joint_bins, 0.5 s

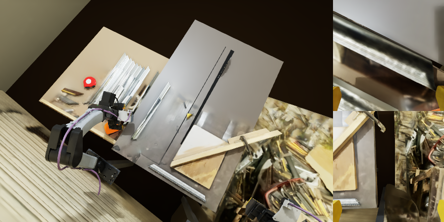R joints -12 77 97 -84 -5 -12, 273 -350 301, 44 0 -90, 3 -100 1, 93. L joints 21 97 44 -28 15 81, 278 373 -9, 22 -18 -96, -87 -49 -11, 92. Camera 225 40 1017, 21 14 -97, 55 -83 0

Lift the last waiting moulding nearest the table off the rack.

128 128 128 128 128 128 255 130 142 144 125 128 129 254
